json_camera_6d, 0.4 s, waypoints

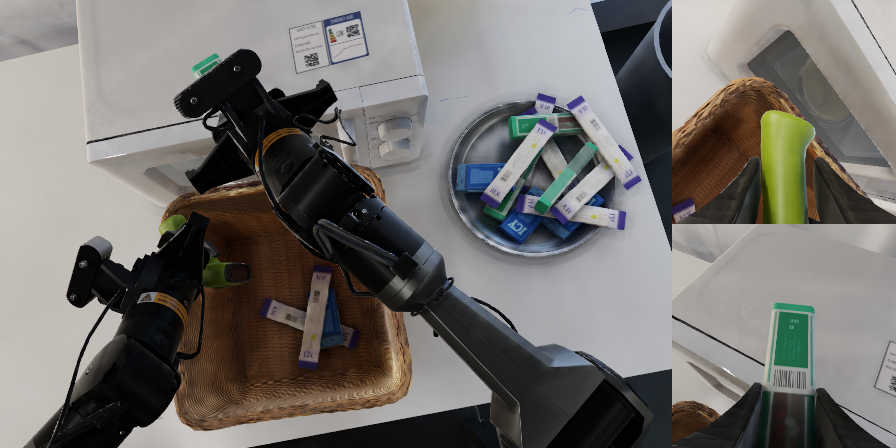R -100 -118 602, -41 -45 79, 81 -58 10, 32. L -178 23 663, -1 -50 86, 47 -77 -44, 31. Camera 889, -10 -21 -97
{"right": {"position": [-0.100, -0.118, 0.602], "rotation": [-0.413, -0.685, -0.600, 0.811, -0.576, 0.098], "gripper": 0.032}, "left": {"position": [-0.178, 0.023, 0.663], "rotation": [-0.884, -0.402, -0.240, 0.468, -0.766, -0.441], "gripper": 0.031}}

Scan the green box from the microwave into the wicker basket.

{"right": {"position": [-0.041, -0.016, 0.598], "rotation": [-0.130, -0.817, -0.561, 0.920, -0.311, 0.240], "gripper": 0.029}, "left": {"position": [-0.178, 0.023, 0.663], "rotation": [-0.884, -0.402, -0.240, 0.468, -0.766, -0.441], "gripper": 0.000}}
